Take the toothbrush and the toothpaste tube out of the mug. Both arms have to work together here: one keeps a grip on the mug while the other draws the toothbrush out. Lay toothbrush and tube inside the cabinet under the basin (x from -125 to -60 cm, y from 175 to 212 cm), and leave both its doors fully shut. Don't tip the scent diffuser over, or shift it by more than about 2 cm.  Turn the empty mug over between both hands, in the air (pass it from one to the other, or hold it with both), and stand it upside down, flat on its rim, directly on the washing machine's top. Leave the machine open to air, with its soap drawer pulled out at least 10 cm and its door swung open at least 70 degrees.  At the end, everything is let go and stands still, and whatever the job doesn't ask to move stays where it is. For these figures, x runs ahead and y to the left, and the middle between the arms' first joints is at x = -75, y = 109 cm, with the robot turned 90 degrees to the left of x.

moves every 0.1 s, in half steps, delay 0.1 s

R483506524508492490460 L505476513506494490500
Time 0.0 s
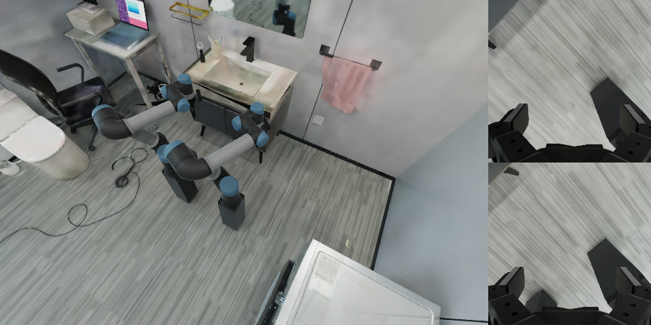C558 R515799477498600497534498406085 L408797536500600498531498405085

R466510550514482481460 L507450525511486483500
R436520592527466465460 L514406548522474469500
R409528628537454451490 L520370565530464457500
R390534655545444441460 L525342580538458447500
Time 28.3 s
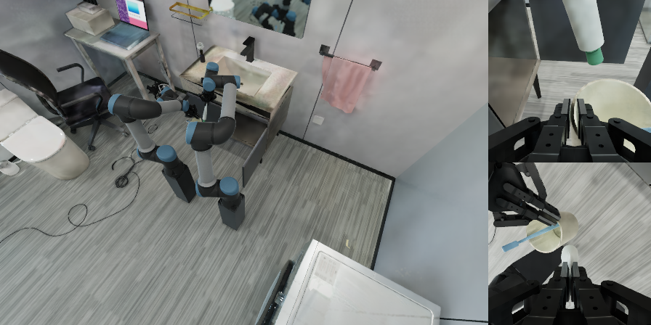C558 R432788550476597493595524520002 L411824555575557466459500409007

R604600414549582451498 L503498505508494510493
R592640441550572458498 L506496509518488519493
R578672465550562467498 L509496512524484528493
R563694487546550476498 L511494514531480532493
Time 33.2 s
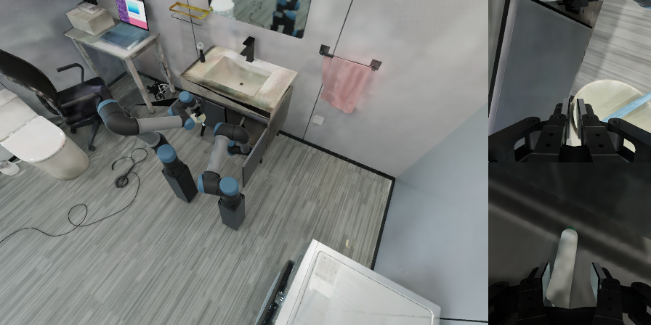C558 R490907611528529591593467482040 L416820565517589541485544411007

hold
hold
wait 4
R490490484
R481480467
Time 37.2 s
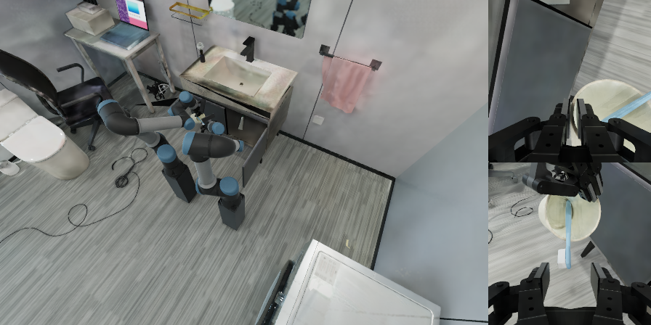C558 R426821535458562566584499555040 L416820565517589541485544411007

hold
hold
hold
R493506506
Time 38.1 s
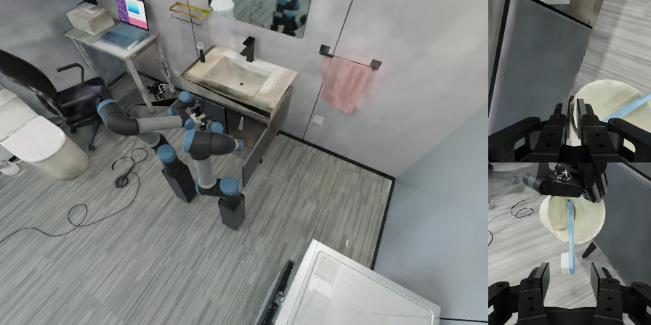C558 R424824537457562566584500554040 L416820565517589541485544411007

R475536534
R478530531
R486522521
R491514514
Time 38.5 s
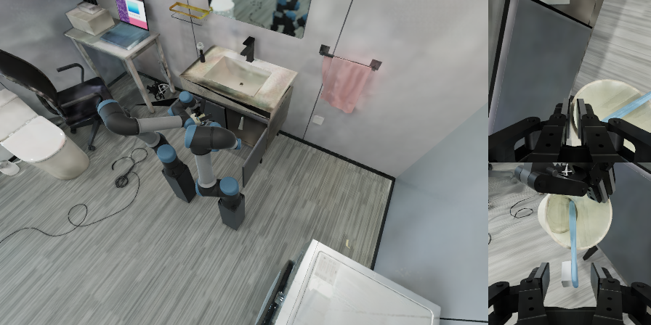C558 R420828541457562566584500554040 L416820565517589541485544411007

R495508507
R499504504
hold
hold
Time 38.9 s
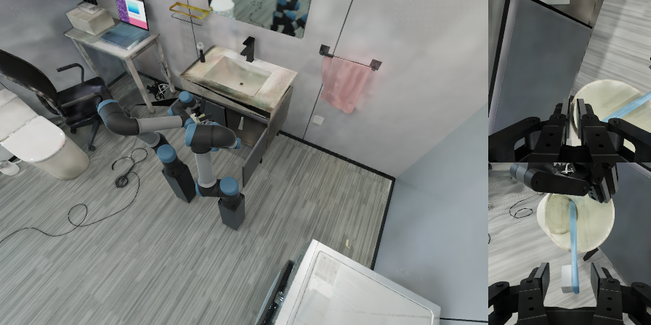C558 R420829542457562566584500554040 L416820565517589541485544411007

R500502500500500500460
R500502500500500500460
R500502500500498500460
hold
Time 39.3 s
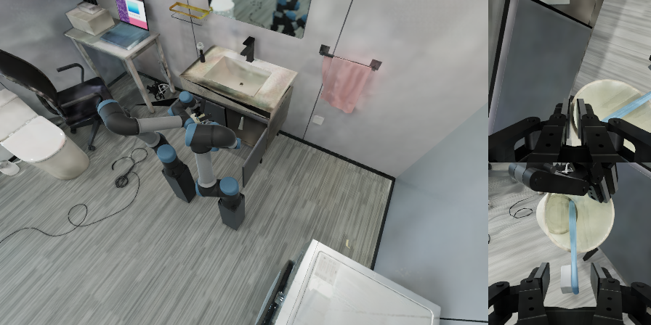C558 R420829542458562566584500554025 L416820565517589541485544411007

R500500500500500500475
R500500500500500500485
R500500500500500498485
R500500500500500498485
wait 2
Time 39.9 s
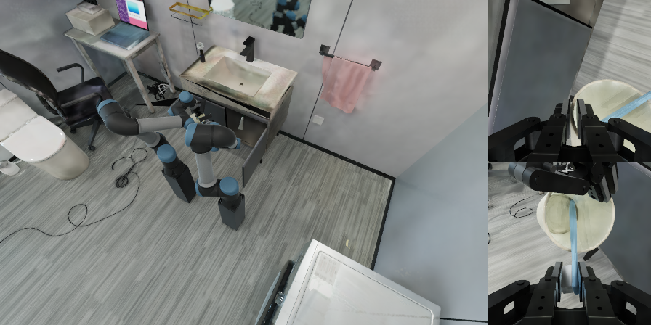C558 R420829542457562566584500554015 L416820565517589541485544411007

hold
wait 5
R511492485
R520486469
R537474443
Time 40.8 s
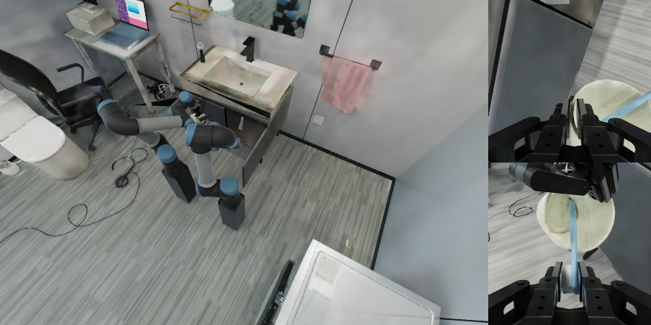C558 R420829542458562566584499555015 L416820565517589541485544411007

R551464422
R561458405
R567454394
R567456394
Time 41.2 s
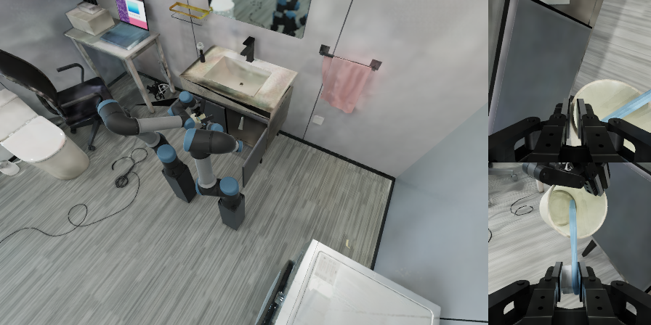C558 R425825534458562566584499555015 L416820565517589541485544411007

R564458396
R552466411
R543472425
R530482449
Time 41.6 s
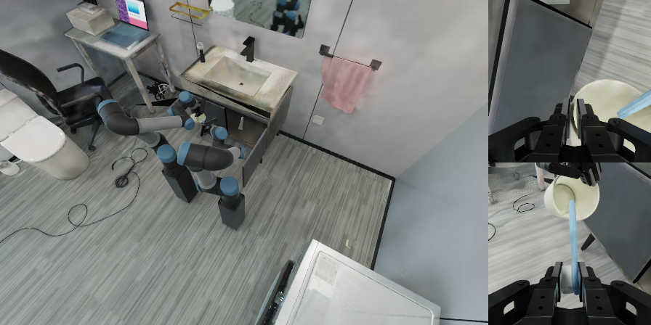C558 R434819521458562566584499555015 L416820565517589541485544411007

R518490468
R510496481
R504500491
R503502495
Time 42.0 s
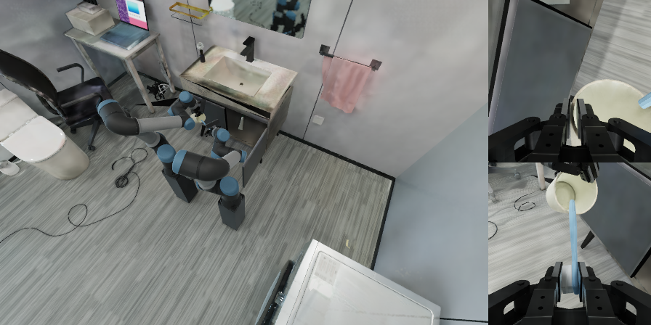C558 R436817517458562566584499555015 L416820565517589541485544411007

R501504496
R500504498
hold
hold
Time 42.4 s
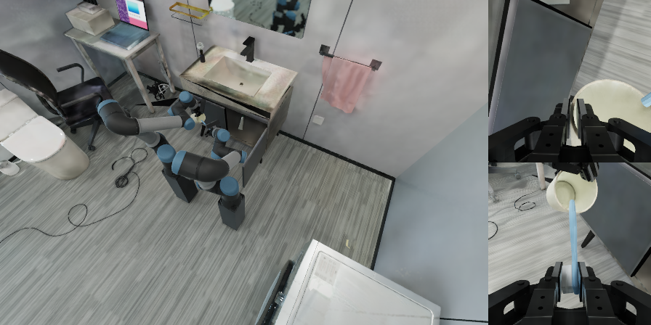C558 R436817517458562566584499555015 L416820565517589541485544411007

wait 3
R516514509493512497490
R534528517487524495490
R564552533474546491490
R588570547463566488490
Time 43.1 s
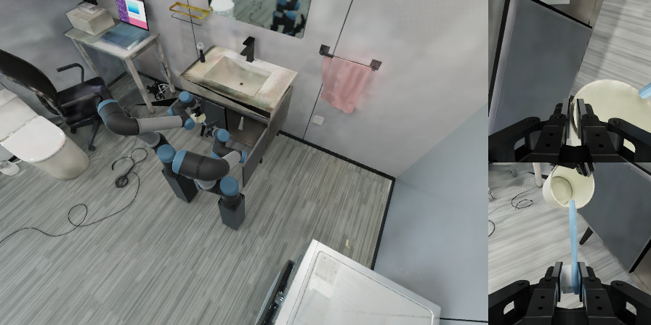C558 R438819518461564566586500551015 L416820565517589541485544411007

R601594562460582486490
R607614571460592486490
R598638583471600490490
R585656592482602494490
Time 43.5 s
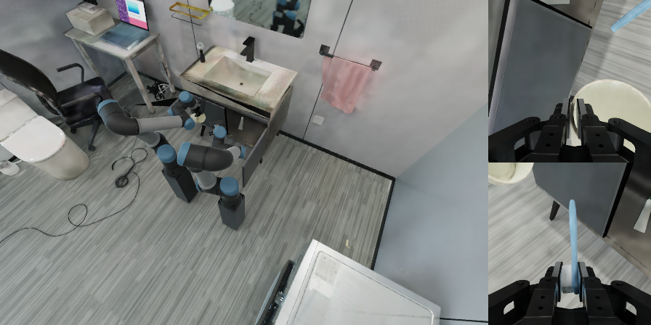C558 R450832525488578561598501518015 L416820565517589541485544411007

R575668602497596495490
R569674610509588496490
R571672620522572495490
R574668627529558494490
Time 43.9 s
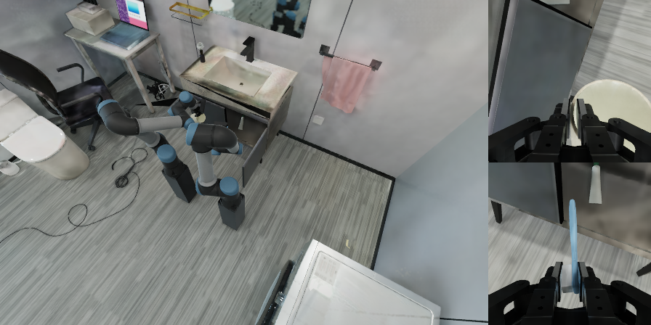C558 R459850536511580559599498483015 L416820565517589541485544411007

R580660634535542490490
R587652639538528488490
R592644644540518485490
R599640646540512485490
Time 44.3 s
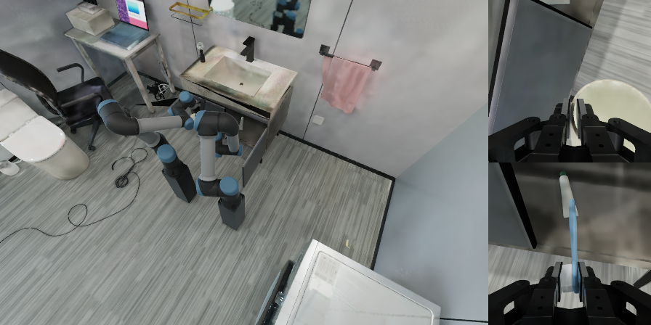C558 R468869552526571566593498464015 L416820565517589541485544411007

R608630649536510486490
R612624652532508487490
R621612654525506491490
R626602657517506492490
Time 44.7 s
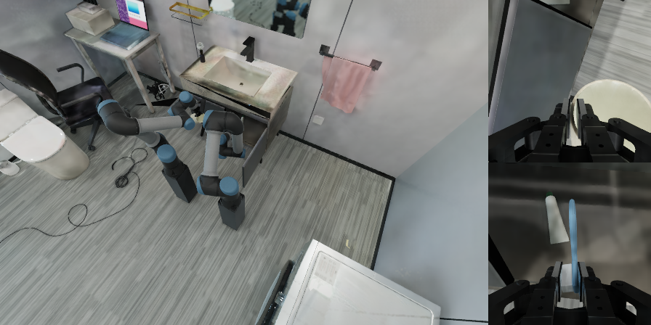C558 R481887572534557575591499460015 L416820565517589541485544411007

R631594660511504496490
R634586659507504496490
R613588635
R593588609
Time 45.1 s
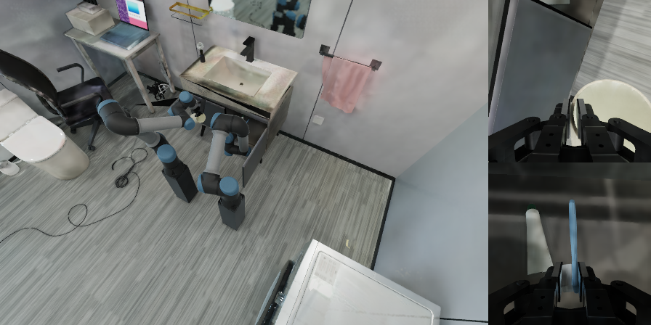C558 R495897589536553577591500458015 L416820565517589541485544411007

R563582574
R541576548
R525562529
R516550517
